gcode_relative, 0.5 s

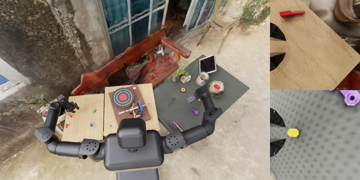R 439 -707 60, 14 -45 -88, 95 30 0, 22. L 431 536 62, 15 4 -99, 65 -76 7, 24. Camera -93 -20 1300, 49 -3 -87, -9 -100 -2

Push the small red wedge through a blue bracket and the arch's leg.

T1 G91 G1 X0.0 Y0.0 Z0.0 A0.0 B0.0 C0.0 S21.8
T2 G91 G1 X-48.6 Y40.6 Z16.3 A-3.0 B7.7 C8.9 S24.5
